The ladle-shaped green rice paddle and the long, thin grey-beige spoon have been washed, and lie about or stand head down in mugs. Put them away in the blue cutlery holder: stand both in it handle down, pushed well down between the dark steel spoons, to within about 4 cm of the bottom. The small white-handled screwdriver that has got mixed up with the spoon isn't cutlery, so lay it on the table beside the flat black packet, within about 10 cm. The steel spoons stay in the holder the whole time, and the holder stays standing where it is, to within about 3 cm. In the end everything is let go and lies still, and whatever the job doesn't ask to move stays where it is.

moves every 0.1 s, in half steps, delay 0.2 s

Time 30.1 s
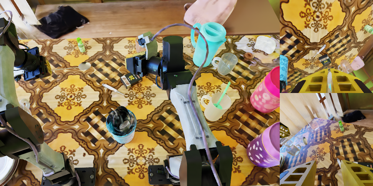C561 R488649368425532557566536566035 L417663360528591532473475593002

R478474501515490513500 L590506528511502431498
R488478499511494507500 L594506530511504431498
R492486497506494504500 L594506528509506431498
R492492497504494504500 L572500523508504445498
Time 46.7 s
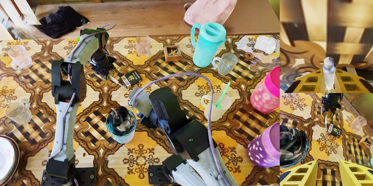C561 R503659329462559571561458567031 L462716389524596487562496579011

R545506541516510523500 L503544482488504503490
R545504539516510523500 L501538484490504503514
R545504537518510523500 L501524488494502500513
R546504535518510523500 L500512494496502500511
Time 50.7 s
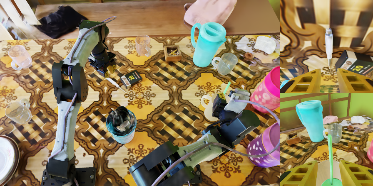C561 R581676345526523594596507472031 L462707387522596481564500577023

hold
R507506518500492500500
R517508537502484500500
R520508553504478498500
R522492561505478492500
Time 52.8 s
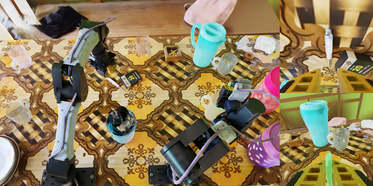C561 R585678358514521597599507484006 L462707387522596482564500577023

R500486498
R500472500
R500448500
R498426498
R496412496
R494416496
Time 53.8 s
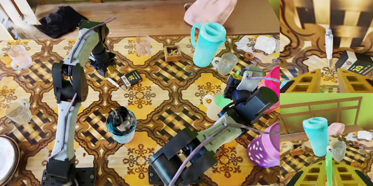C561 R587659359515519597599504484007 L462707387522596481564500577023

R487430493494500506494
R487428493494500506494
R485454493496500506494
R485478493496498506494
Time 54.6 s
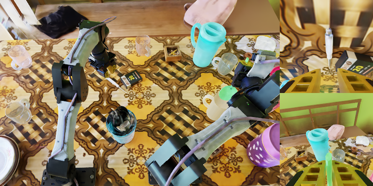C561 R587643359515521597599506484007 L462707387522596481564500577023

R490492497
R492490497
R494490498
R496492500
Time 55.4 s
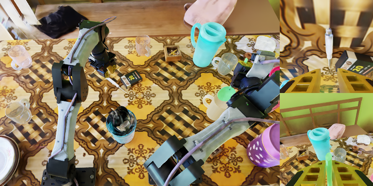C561 R586643358514522597598507484007 L462707387522596481564500577023

hold
hold
R492500505495506512494 L499486482510506497511
R482500507492508525494 L498472466522512495511
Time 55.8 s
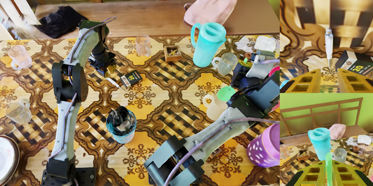C561 R585643358514522597599507485007 L462707387522596481564500577023

R475500510487514539494 L499450452535518490506
R474506508483518547494 L506428472555522484500
R478512505480522553494 L515424487563526482500
R478520505478524556494 L524432492563528482500
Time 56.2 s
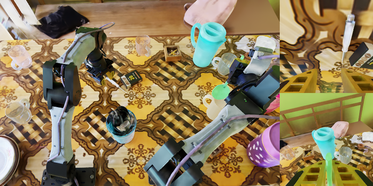C561 R581641360512525596598516484007 L460704376523596483566498575033

R480522505478526558494 L534438498559532482500
R478524505476526558494 L540438497557532482500
R480526505476526558494 L544430499557532482500
R482526507474526558494 L544424499557532482500
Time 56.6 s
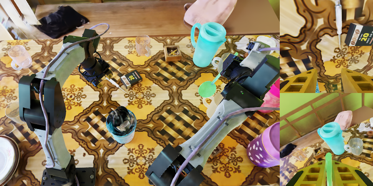C561 R576640362510535593590536476007 L461693370528596506573475564033

R483532509474526560494 L548420501557532482500
R481532509472526560494 L550418501557532482500
R478530507474526558494 L552416500557532482500
R478528507474526558494 L552414500557530484500
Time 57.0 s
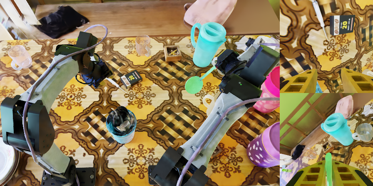C561 R570640363507546589576555466007 L466682366536590525577456546033

R478526507474526558494 L554410502557530484500
R478526507474526558494 L556406502557530484500
R476526508474524556494 L558404502559530484500
R474528508474524556494 L558404502559528484500
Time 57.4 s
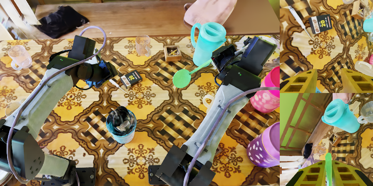C561 R566641365502554584559567456007 L471672363545581538578444527033

R474526508474524556494 L558402502559528484500
R475524510474524556494 L558396504561528484500
R473524510474522556494 L560394504563528484500
R469522510474522556494 L560392504563526484500
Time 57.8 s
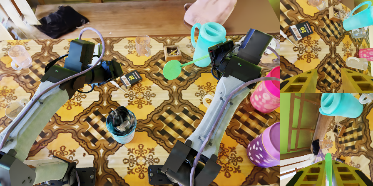C561 R560642366493562578534575444007 L479658360556566551576435501033

R467522510474520558494 L561390506565526484500
R465520510474520558494 L561388508565524482500
R465518510476520558494 L561388512567524481500
R465518510476518556494 L561390514565522482500
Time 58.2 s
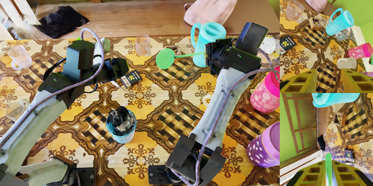C561 R555643368484566573510575434007 L486646358565549558571433477033

R474516508481514543494 L547408513553518484500
R479516509483512539494 L543414515549516487500
R480516507484512535494 L541424517545514487500
R480514507484510533494 L543430517543514489500
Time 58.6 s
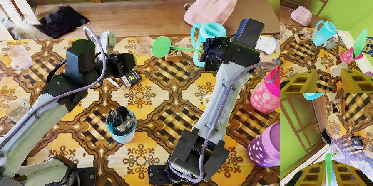C561 R550643369474567570488569429007 L493635359572531562564436457033

R482514507486508529494 L541440517539514489500
R486514507488506523494 L533450514534510492500
R488516507487506519494 L531450512530510492500
R488516507489504519494 L529454510528510492500
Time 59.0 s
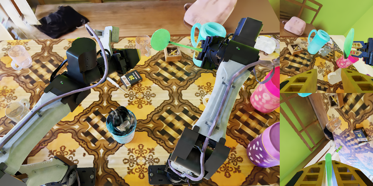C561 R548643370469566568476564427007 L497629360576521562560440447033

R490516507489504519494 L529458512528510492500
R490516507489504519494 L529456510528510492500
R490516507489504517494 L529454508528510492500
R491516509489504517494 L529456508526510494500
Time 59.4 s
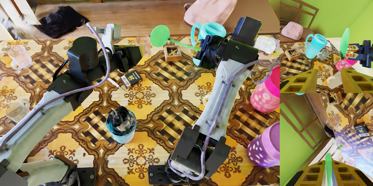C561 R546643370465565568470561426007 L498626362577515562558442442033

R492516507491504513494 L524460506524508494500
R496516506491502509494 L520462505520506495500
R498516504492502507494 L518460503520506495500
R498516504494500506494 L516462503520506495500
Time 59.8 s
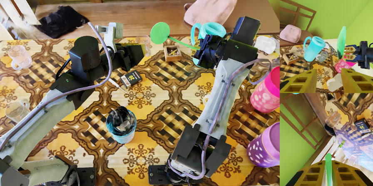C561 R545643370463565567466558426007 L500625362578513561556444439033

R498516504492500505494 L514462505518506495500
R498516504494500504494 L514464505518506495500
R500514502494500502494 L512466503516504495500
R500506500 L508470501514504495500
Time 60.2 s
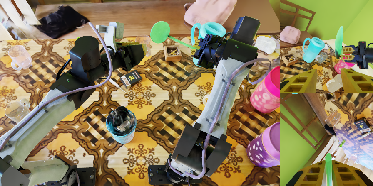C561 R545644371462565566465556425007 L501624362579511561556445438033

L504478500510502497500
L502488500
hold
L500506500
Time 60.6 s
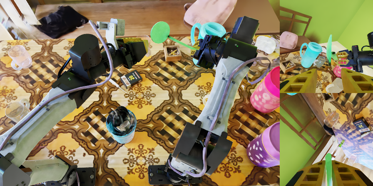C561 R544645371462566565464555424007 L502620362580505560553448433033

L500506502
L500506502
L500506502
L500504500
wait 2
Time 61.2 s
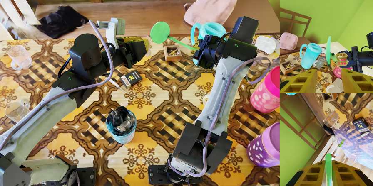C561 R544645371462566565464554424007 L503620363580505560553449433033

L498504500
L498504500
hold
hold
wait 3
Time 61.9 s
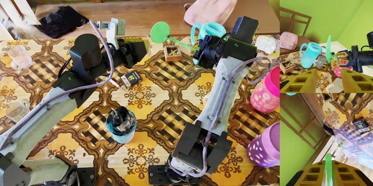C561 R544645371462566565464554424007 L503620362580505560553449433033

L513500509504504500500
L525502520508508501500
L538502532512510503500
L546498535514512503500
L548490531514512499500
L548482525514510497500
L546480521512506497500
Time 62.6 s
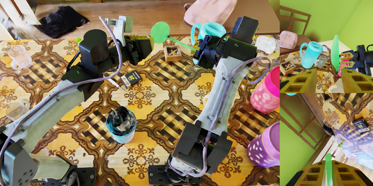C561 R544645371462566565464554424007 L508623368581507557553450431033

L544482521510504497500
L527484516508502497500
L513488511508500497500
L503490508506498498500
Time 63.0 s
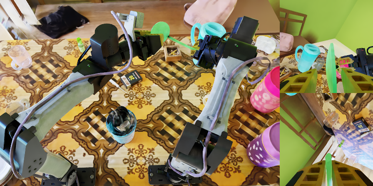C561 R544645371462566565464554424007 L515622371584506554550452428033

L500490506506498498500
L500490506506498498500
L500490506506500498500
L500492504
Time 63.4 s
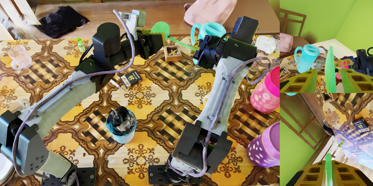C561 R544645371462566565464554424007 L516622372584506554550452428033

L500496504
L500498502502500500466
L500500502500500500466
L500500502500500500486
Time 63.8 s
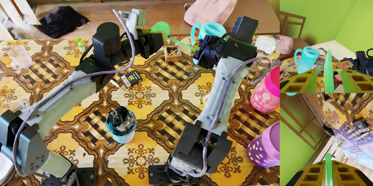C561 R544645371462566565464554424007 L516621372584503554549454427023

L500500500500500500491
L500500500500500500491
L500500500500500500491
R500500500500500500520
R500500500500500500520
R500500500500500500516
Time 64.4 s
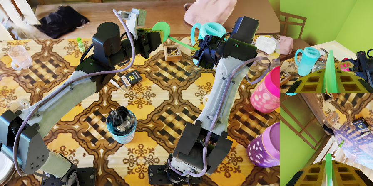C561 R544645371462566565464554424008 L516621372583503555550454427009

hold
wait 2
R507486485
R516474471
R527460454
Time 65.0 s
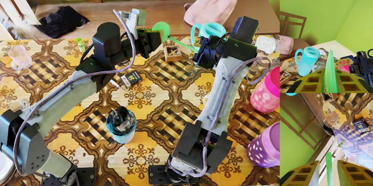C561 R544645371462566565465554424025 L516621372583503555550454427009

R532456444
R538466445 L487502481503504510491
R543478451496494506500 L474506464505508522491
R549500461495494508500 L458510441506512534491
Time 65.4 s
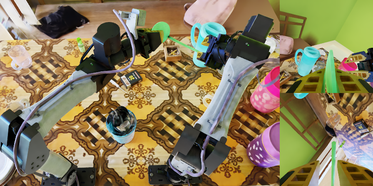C561 R550638366465566567465557426025 L516621372583504555550454427009

R554514466497492508500 L447508421509516542491
R546532471497492508500 L440510416509516545491
R540542475501492508500 L440520416507518550491
R535550478501492508500 L442532418505518552491
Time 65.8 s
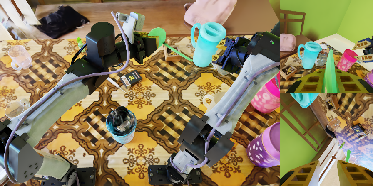C561 R561637360466567566464555425025 L512621365585513551552465422009

R533560480503494508500 L442540418503518552491
R529556486501494508500 L440544414502518554491
R525550490502494506500 L438540412502518554491
R516526497504496504500 L436538410502518554491
